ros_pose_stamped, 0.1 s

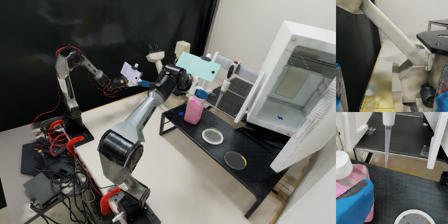R 392 -176 435, 85 21 -49, 24 -97 1, 72. L 511 297 242, 99 2 -11, 2 -100 -9, 139. Camera -225 -589 855, 59 54 -60, 73 -67 12
right_pose: {position: {x: 0.3923, y: -0.1761, z: 0.4352}, orientation: {x: -0.856, y: -0.108, z: -0.503, w: 0.058}}
right_gripper: {position: 0.0725}
left_pose: {position: {x: 0.5107, y: 0.2970, z: 0.2415}, orientation: {x: -0.743, y: 0.024, z: -0.668, w: 0.039}}
left_gripper: {position: 0.1386}

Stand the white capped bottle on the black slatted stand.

right_pose: {position: {x: 0.3861, y: -0.1714, z: 0.4514}, orientation: {x: -0.846, y: -0.108, z: -0.518, w: 0.067}}
right_gripper: {position: 0.0735}
left_pose: {position: {x: 0.5108, y: 0.2970, z: 0.2418}, orientation: {x: -0.743, y: 0.024, z: -0.668, w: 0.039}}
